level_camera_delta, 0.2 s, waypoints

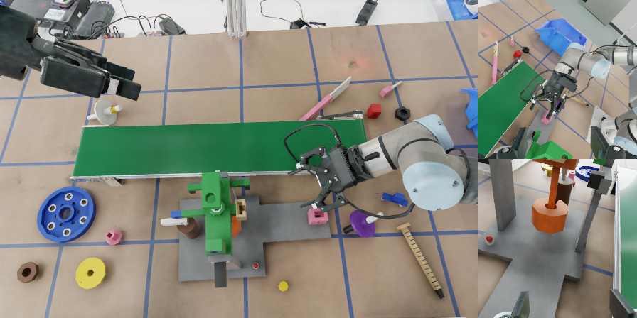R 104 707 231, -79 59 -16, -30 -16 94, 77. L -160 330 261, 80 60 3, 40 -51 -76, 64. Camera 807, -4 91 41, 100 5 0

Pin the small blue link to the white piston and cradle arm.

R609472529514466475501 L500500500
